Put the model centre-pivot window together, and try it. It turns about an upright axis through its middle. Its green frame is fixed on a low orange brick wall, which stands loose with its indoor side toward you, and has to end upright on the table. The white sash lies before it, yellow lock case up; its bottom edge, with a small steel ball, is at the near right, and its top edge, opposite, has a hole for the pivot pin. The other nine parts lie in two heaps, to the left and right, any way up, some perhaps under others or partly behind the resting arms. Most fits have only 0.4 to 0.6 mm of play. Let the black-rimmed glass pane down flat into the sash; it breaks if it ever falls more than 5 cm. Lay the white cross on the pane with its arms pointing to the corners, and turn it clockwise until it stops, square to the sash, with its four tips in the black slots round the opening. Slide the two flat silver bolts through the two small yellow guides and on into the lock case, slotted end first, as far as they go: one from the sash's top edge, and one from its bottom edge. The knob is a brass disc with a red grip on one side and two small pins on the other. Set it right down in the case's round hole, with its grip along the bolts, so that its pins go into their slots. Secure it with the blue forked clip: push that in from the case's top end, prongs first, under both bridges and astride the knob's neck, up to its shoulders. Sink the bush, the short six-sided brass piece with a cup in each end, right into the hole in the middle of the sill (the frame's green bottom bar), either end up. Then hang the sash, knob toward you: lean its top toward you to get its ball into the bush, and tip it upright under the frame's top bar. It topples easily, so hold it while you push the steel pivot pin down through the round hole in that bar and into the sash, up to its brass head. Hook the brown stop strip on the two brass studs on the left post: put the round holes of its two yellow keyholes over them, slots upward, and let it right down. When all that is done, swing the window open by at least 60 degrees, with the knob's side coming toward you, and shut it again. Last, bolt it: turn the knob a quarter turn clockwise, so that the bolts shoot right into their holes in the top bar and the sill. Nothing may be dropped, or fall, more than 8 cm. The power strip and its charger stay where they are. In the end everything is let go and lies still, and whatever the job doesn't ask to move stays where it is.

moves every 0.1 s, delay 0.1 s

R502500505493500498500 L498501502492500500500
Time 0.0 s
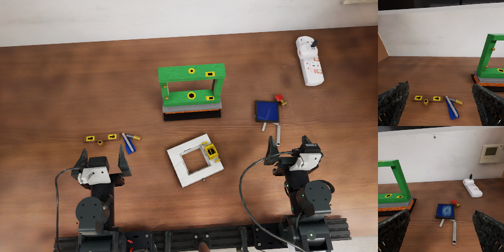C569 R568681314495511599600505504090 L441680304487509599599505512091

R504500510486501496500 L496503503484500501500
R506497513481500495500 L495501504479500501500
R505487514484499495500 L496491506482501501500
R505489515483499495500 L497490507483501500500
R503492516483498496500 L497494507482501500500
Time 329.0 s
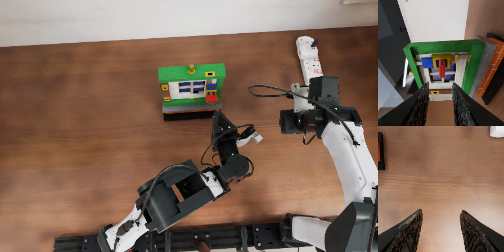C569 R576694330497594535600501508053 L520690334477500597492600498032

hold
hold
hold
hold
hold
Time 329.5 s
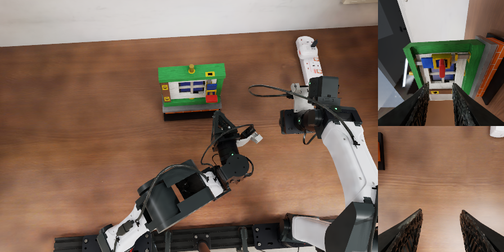C569 R576694330497594535600501508053 L520690334477500597492600498032

done
